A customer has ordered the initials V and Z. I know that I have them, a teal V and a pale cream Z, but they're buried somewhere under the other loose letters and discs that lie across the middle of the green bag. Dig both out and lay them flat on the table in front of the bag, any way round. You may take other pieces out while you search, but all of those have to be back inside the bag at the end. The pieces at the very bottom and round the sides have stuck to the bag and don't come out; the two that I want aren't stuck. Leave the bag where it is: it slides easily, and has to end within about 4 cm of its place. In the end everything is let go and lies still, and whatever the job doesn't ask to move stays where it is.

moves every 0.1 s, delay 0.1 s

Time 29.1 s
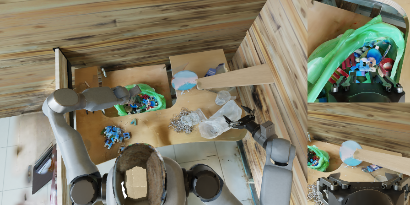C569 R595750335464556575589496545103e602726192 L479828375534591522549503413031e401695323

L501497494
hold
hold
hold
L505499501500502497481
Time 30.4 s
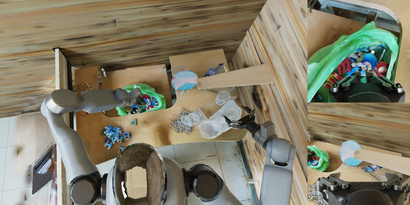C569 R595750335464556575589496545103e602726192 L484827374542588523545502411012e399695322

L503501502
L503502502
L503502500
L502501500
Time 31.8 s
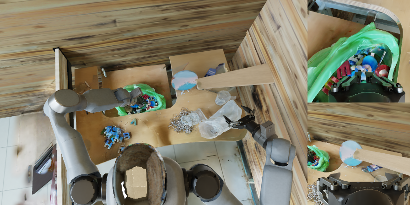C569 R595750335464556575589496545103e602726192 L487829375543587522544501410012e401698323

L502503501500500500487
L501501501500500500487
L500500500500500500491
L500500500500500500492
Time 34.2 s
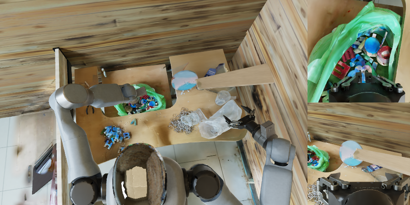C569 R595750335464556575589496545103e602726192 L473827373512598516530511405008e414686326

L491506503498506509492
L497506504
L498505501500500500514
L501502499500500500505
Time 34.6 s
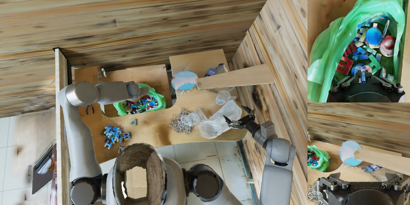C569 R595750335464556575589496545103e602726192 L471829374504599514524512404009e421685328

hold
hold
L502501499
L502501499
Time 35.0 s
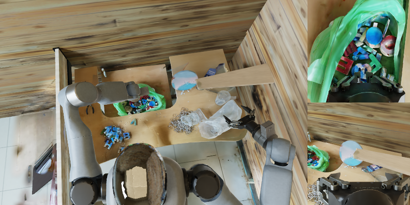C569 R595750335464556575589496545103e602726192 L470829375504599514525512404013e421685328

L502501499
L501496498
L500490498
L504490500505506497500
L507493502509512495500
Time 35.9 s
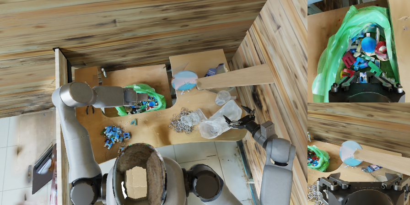C569 R595750335464556575589496545103e602726192 L477825376518594528504528404016e416682326

L515502501510515495500e483514498
L513504502509513496500e481518498
L509504499505507497500
L510502500504507497500
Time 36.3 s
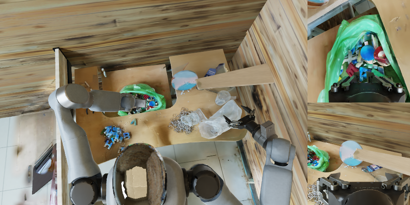C569 R595750335464556575589496545103e602726192 L483826377530588536487541410016e412686326

L509501503506508497500
L505503504505507497500e488514498
L504502502504506498500e485514497
L502502504504504498500
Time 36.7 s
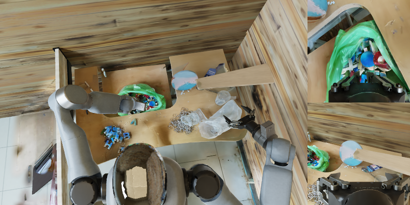C569 R595750335464556575589496545103e602726192 L486826378537585539480548415016e410689326

L504501504504505498500
L502502504504506498500
L501502505504506498500
L500502504504505498500e490511497
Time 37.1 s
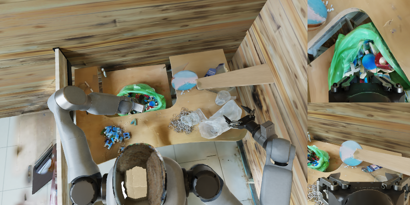C569 R595750335464556575589496545103e602726192 L489827379543581540475553419016e408692325

L498502503503502499500e490509497
L498502501
hold
hold
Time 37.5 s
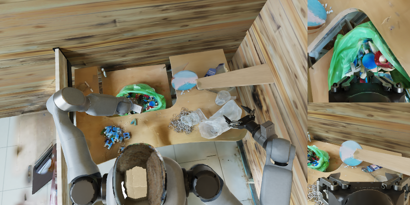C569 R595750335464556575589496545103e602726192 L489827379545579541473556422016e406694325

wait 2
L502504503
L505509506
L506509505
L505507504
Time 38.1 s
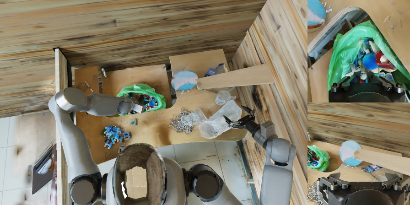C569 R595750335464556575589496545103e602726192 L490830381545579541473556422016e407697326

L502504503499500500483e497508499
L500502502499500500483e495506498
L498500502500500500490
L498500501500500500490
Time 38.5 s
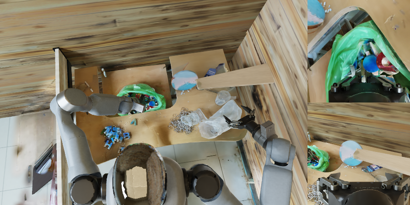C569 R595750335464556575589496545103e602726192 L491831381546579541473556422010e407699326

L498500501500500500490
L498497503506499498490
L497493506511499497490
L494493503512500496490
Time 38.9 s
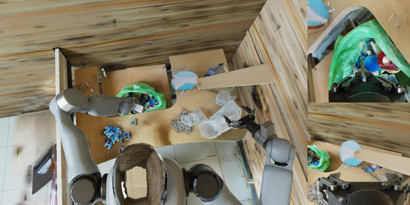C569 R595750335464556575589496545103e602726192 L491829384547575546474562425010e405699325

L492490503512501496490
L486488499505500498490
L484486495499500500490
L492487498
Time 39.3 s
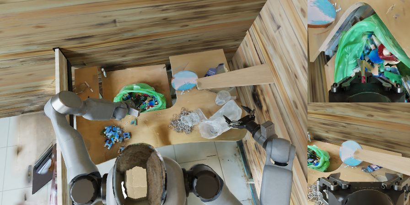C569 R595750335464556575589496545103e602726192 L486825385549568554477571433010e400700323

L498495498
L502500496
L501500498
L501500498
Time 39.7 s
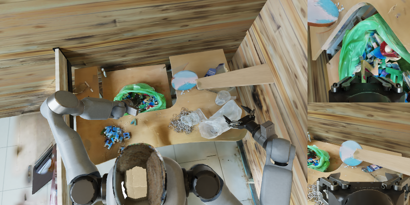C569 R595750335464556575589496545103e602726192 L484823385549568554477570433010e399697322

hold
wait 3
L500492492493498499490
L499483484487495498490
L501476478487495497490
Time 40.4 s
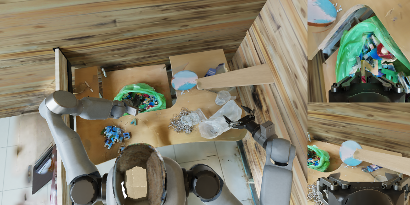C569 R595750335464556575589496545103e602726192 L484822382549572550479565427010e397695321

L500480470488496498490
L499488474491497499490
L500491473492497498490
L499495467491496498490
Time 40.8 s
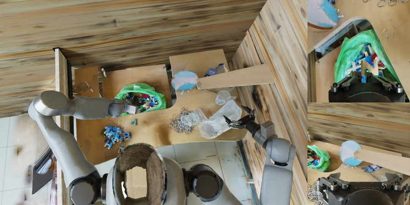C569 R595750335464556575589496545103e602726192 L483815372548578541485553417010e392687317

L498495462490496498490
L501496475493498499490
L500500477493498499490
L499503474492497499490
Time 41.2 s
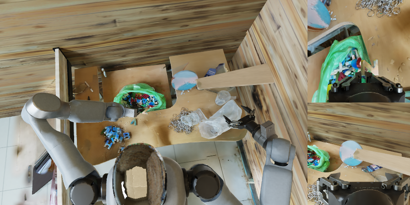C569 R595750335464556575589496545103e602726192 L482814360547582533490543410010e388685314

L498504473492496499490
L498504479494497499490
L499505484493497499490
L498507487492497499490
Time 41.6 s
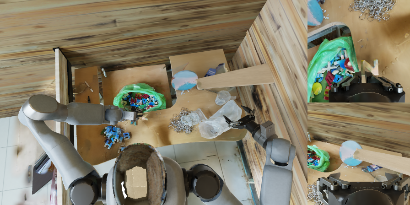C569 R595750335464556575589496545103e602726192 L481815350547584527495533406010e386685312

L499507491493497499490
L499505495494497499490
L500504496496498499490
L499503498497499499490
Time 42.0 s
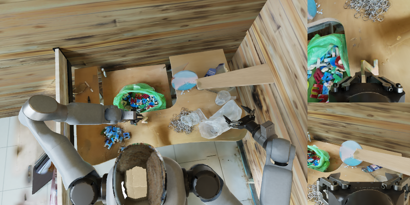C569 R595750335464556575589496545103e602726192 L480817346547586520498524403010e385686312

L499504498
L499505500
L499505500
L499505500
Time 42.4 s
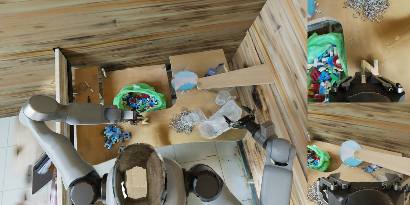C569 R595750335464556575589496545103e602726192 L480819345548586518499522402010e385687312

L500504501
L500503501
L500502501
hold
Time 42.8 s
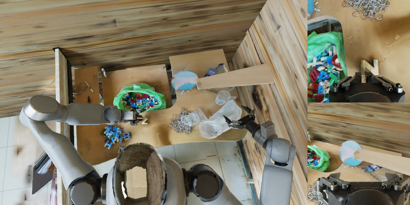C569 R595750335464556575589496545103e602726192 L480820345548586519499522402010e385688312

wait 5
L500500501500500500514
L500500501500500500508
L500500500500500500506
hold
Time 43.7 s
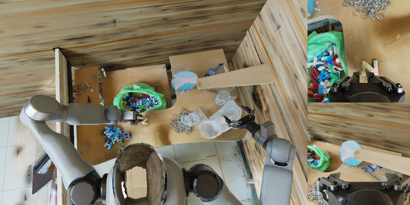C569 R595750335464556575589496545103e602726192 L480820345548586519499522402017e385688312

hold
hold
L497494498
L494489497
L493478498500499500540
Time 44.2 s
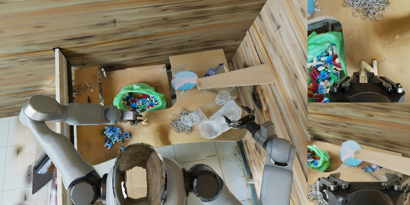C569 R595750335464556575589496545103e602726192 L480819345548586519499522402017e385687311

L495471498500500500540
L497459494501500500540
L498453491501500500540
L501469492500500500540
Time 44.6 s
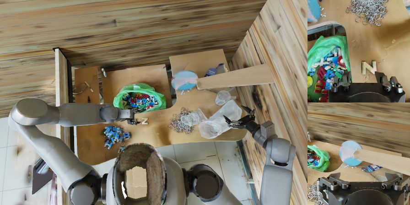C569 R595750335464556575589496545103e602726192 L477806343547586519499522402064e381679306

L501489497500500500532
L499499499500500500517
L499499500500500500506
hold
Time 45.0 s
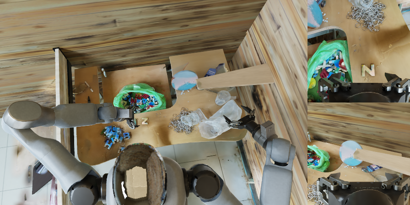C569 R595750335464556575589496545103e602726192 L477801342547586519499522402102e379675302

hold
hold
hold
hold
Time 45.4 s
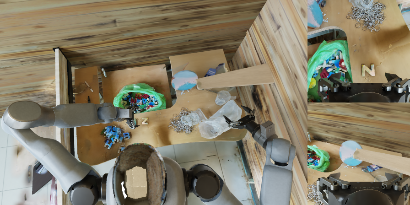C569 R595750335464556575589496545103e602726192 L477801342547586519499522402102e379675302

hold
hold
hold
hold
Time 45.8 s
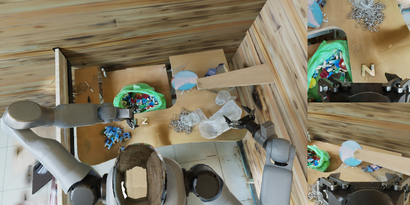C569 R595750335464556575589496545103e602726192 L477801342547586519499522402102e379675302

hold
hold
hold
hold
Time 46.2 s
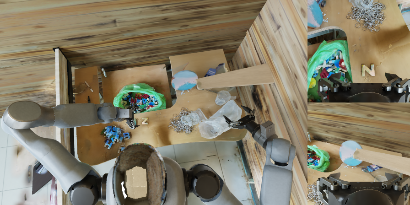C569 R595750335464556575589496545103e602726192 L477801342547586519499522402102e379675302

done
